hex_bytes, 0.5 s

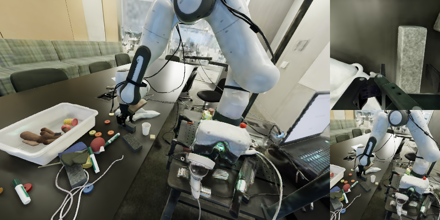R -174 516 619, 1 100 1, -45 2 -89, 60. Camera 563, 8 52 85, 99 -15 0

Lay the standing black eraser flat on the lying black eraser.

7F07FE80480A80181B498
